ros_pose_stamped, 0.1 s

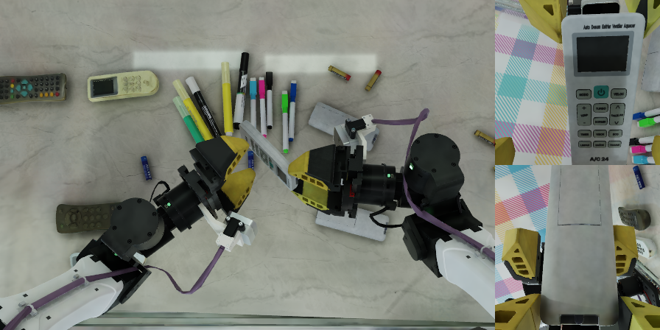R 268 -63 165, 12 98 -15, -33 -10 -94, 44. L 293 12 162, 60 -79 -9, -29 -11 -95, 81. Camera 151 -1 847, 20 1 -98, 0 -100 -1
right_pose: {position: {x: 0.2675, y: -0.0635, z: 0.1653}, orientation: {x: -0.739, y: 0.166, z: 0.066, w: 0.649}}
right_gripper: {position: 0.0441}
left_pose: {position: {x: 0.2928, y: 0.0122, z: 0.1622}, orientation: {x: -0.337, y: 0.658, z: -0.663, w: 0.119}}
left_gripper: {position: 0.0808}

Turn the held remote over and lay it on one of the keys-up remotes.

right_pose: {position: {x: 0.2676, y: -0.0634, z: 0.1656}, orientation: {x: -0.739, y: 0.165, z: 0.066, w: 0.650}}
right_gripper: {position: 0.0338}
left_pose: {position: {x: 0.3051, y: -0.0005, z: 0.1497}, orientation: {x: -0.350, y: 0.663, z: -0.652, w: 0.115}}
left_gripper: {position: 0.0811}
